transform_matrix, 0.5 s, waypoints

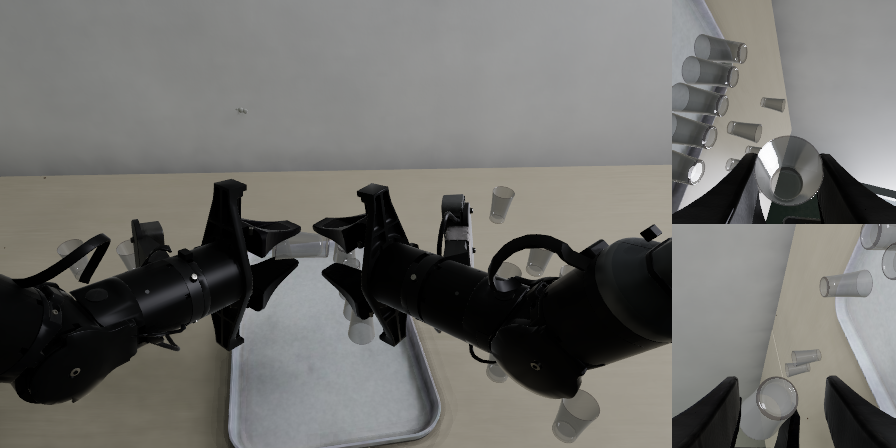R 358 -14 146, 68 69 -25, -21 -14 -97, 48. L 355 38 154, 74 -61 -28, 26 -11 96, 32. Camera 6 -21 462, 78 1 -63, 0 -100 -2
right matrix: 0.701 -0.214 0.680 0.358 -0.711 -0.142 0.688 -0.014 -0.050 -0.966 -0.252 0.146; gripper: 0.048
left matrix: 0.618 0.262 0.741 0.355 0.782 -0.113 -0.613 0.038 -0.077 0.958 -0.275 0.154; gripper: 0.032

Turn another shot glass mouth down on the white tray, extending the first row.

right matrix: 0.673 -0.285 0.683 0.357 -0.717 -0.022 0.697 -0.007 -0.183 -0.958 -0.220 0.147; gripper: 0.036
left matrix: 0.608 0.282 0.742 0.353 0.775 -0.009 -0.631 0.031 -0.171 0.959 -0.224 0.150; gripper: 0.027
